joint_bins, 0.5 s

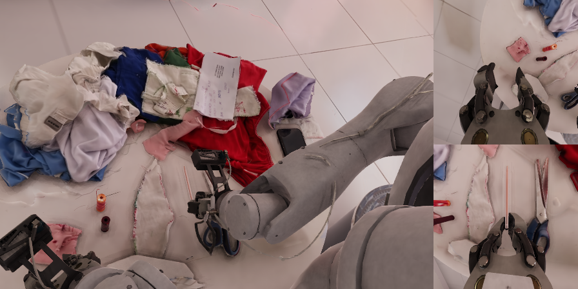R joints -35 -107 -31 -61 88 45 -56, 279 151 46, 50 6 -86, -21 -96 -19, 6. L joints 149 -38 -108 -124 19 35 -14, 222 463 168, 52 24 -82, 42 -91 0, 40. Camera 62 462 822, 36 -46 -81, -44 -85 28

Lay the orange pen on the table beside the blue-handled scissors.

118 124 123 141 123 119 131 0 128 128 128 128 128 128 128 89
